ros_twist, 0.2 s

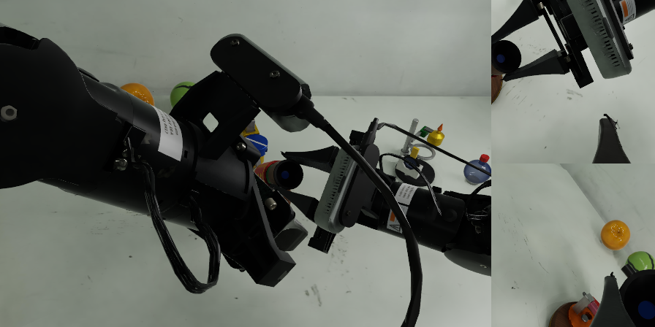R 389 -33 172, 57 80 -17, 71 -38 59, 37. L 235 -1 274, 33 -59 -74, -88 -48 -1, 42. Camera 18 28 527, 74 -2 -67, -1 -100 1

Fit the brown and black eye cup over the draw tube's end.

right_twist: {linear: {x: -0.005, y: 0.010, z: 0.004}, angular: {x: 0.08, y: -0.01, z: 0.04}}
right_gripper: {position: 0.000}
left_twist: {linear: {x: 0.000, y: 0.000, z: 0.000}, angular: {x: 0.00, y: 0.00, z: 0.00}}
left_gripper: {position: 0.042}
